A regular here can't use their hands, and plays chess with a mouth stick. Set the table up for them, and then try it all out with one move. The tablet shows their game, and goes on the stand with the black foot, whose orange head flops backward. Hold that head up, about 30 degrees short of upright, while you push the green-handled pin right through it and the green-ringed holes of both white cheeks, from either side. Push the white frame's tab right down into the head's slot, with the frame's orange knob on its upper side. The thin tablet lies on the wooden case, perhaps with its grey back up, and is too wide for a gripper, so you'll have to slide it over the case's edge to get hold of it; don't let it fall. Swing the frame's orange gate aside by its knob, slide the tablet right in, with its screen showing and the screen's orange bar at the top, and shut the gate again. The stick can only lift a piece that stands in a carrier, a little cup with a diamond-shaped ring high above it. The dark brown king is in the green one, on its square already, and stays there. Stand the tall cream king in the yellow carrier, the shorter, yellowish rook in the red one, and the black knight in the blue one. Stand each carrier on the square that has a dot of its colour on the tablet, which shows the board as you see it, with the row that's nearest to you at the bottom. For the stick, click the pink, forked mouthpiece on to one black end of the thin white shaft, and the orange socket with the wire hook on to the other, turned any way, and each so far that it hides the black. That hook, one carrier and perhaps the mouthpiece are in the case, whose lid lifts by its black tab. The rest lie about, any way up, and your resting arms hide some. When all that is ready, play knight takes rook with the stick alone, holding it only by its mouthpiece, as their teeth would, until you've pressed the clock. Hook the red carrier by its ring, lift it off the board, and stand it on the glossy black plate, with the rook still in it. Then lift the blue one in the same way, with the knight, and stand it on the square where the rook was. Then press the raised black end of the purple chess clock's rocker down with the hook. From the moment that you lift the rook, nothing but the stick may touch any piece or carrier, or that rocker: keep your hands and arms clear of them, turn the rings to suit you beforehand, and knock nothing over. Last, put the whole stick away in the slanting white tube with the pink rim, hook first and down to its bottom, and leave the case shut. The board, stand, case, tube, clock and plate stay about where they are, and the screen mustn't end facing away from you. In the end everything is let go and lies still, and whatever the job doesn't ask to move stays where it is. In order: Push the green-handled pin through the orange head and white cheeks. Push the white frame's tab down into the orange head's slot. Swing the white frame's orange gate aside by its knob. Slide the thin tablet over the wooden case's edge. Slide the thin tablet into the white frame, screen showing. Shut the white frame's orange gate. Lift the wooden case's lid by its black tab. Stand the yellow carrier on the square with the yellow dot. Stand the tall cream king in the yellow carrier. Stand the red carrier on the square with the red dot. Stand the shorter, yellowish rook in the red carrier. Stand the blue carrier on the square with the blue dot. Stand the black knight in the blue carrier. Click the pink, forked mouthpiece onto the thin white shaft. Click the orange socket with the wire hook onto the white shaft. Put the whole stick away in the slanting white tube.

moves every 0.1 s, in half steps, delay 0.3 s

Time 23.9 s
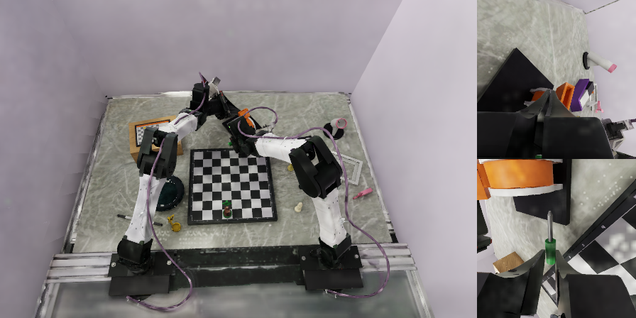C559 R499730411496573568542563435014 L503717442576534556555421474000

R493476513506496499490 L498508501
R493476513507498501490 L498508501
R493476513505498502490 L500508500
R494480510 L500508500
R497486506 L502508499
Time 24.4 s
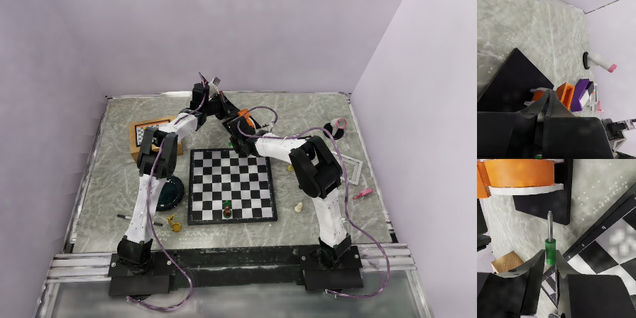C559 R499730411495573568544563436014 L503717442576534556555421474000

R499492503 L500508500
L500508500
L500506500
L500504500
